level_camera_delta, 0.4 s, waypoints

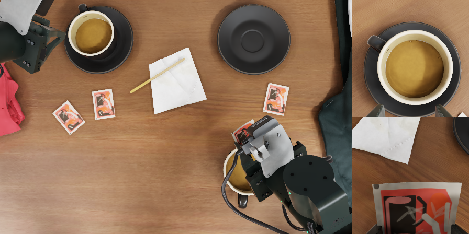R 96 587 11, -42 69 59, 83 3 55, 43. L -253 536 205, 33 82 46, 83 -2 -55, 33. Camera 718, -6 99 10, 100 6 0

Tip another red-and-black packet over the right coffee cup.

R491526551468504480484 L500500500500500500501
